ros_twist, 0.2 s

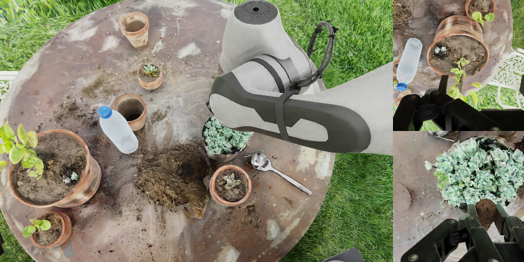R 521 -164 193, 1 3 -100, -14 99 3, 29. L 344 366 389, 48 -1 -88, -2 100 -2, 89. Camera 220 34 841, 39 -14 -91, -34 -94 0

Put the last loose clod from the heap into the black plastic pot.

right_twist: {linear: {x: 0.054, y: -0.136, z: -0.003}, angular: {x: -0.05, y: 0.00, z: -0.01}}
right_gripper: {position: 0.000}
left_twist: {linear: {x: 0.000, y: 0.000, z: 0.000}, angular: {x: 0.00, y: 0.00, z: 0.00}}
left_gripper: {position: 0.089}
